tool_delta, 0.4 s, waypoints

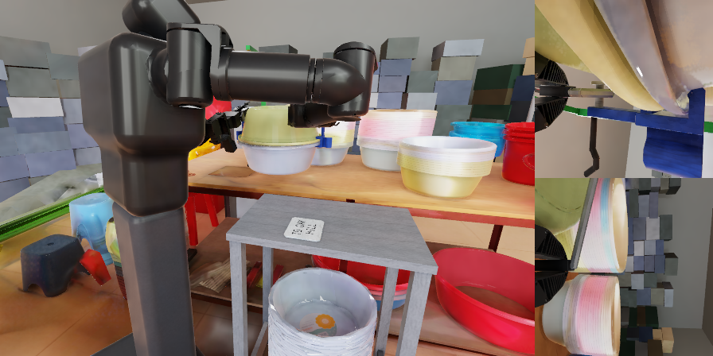R 205 26 1069, 47 -1 88, 88 1 -47, 12. L -100 30 1232, 46 -36 81, -87 -1 49, 12. Camera 360, 0 28 96, 100 0 0

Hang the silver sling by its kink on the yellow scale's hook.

R500379514523500501488 L479612444478500510488
